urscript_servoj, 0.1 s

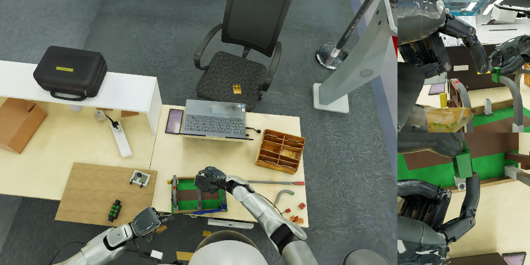R joints -52 -4 55 -65 3 19 18, 411 47 167, -30 66 -68, 91 41 -1, 21, tips 28 112 124, 18 140 134, 2 107 74, -19 110 78, -39 109 74. L joints -9 52 -47 -114 -51 25 -12, 235 164 192, 29 -58 -76, -63 48 -60, 43, tips 55 -107 118, 61 -156 130, 28 -105 68, 7 -114 72, -12 -119 68. Camera 74 43 1320, 46 1 -89, 5 -100 1
servoj([-0.9129, -0.0708, 0.9596, -1.1360, 0.0490, 0.3346, 0.3116]) # right
rq_move(197) # right
set_thumb([0.028, 0.112, 0.124]) # right
set_index([0.018, 0.140, 0.134]) # right
set_middle([0.002, 0.107, 0.074]) # right
set_ring([-0.019, 0.110, 0.078]) # right
set_little([-0.039, 0.109, 0.074]) # right
servoj([-0.1506, 0.9087, -0.8149, -1.9927, -0.8921, 0.4356, -0.2070]) # left
rq_move(142) # left
set_thumb([0.055, -0.107, 0.118]) # left
set_index([0.061, -0.156, 0.130]) # left
set_middle([0.028, -0.105, 0.068]) # left
set_ring([0.007, -0.114, 0.072]) # left
set_little([-0.012, -0.119, 0.068]) # left

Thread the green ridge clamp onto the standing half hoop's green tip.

servoj([-0.8982, -0.0827, 0.9590, -1.1693, 0.0471, 0.3323, 0.3293]) # right
rq_move(255) # right
rq_move(149) # left
set_index([0.061, -0.157, 0.129]) # left
